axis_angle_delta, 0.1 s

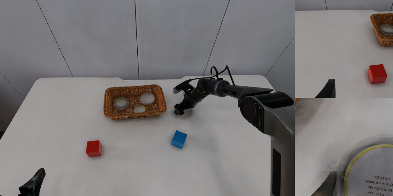R 489 -193 25, 26 19 -95, 58 -82 0, 100. L 117 301 304, 87 -2 -50, -2 -100 0, 100. Camera 5 16 688, 64 -3 -77, -5 -100 0

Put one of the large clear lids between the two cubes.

right position: -0.4 -0.2 -0.9; rotation: -0.17 0.98 -0.06 0.8
